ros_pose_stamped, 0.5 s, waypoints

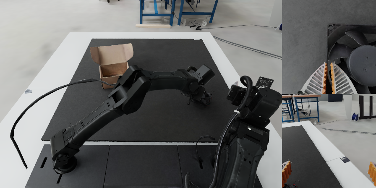R 212 -403 233, 88 -46 -10, -46 -89 0, 90. L 358 -259 58, 55 -33 -77, -54 -84 -3, 6. Camera -207 0 635, 70 2 -72, 1 -100 -1
right_pose: {position: {x: 0.2122, y: -0.4028, z: 0.2331}, orientation: {x: 0.720, y: -0.173, z: 0.653, w: 0.160}}
right_gripper: {position: 0.0904}
left_pose: {position: {x: 0.3584, y: -0.2594, z: 0.0582}, orientation: {x: 0.901, y: -0.269, z: 0.330, w: 0.084}}
left_gripper: {position: 0.0058}

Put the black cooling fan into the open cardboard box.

right_pose: {position: {x: 0.2122, y: -0.4028, z: 0.2331}, orientation: {x: 0.720, y: -0.173, z: 0.652, w: 0.160}}
left_pose: {position: {x: 0.3823, y: -0.0644, z: 0.1618}, orientation: {x: 0.941, y: -0.161, z: 0.295, w: 0.044}}
left_gripper: {position: 0.0000}
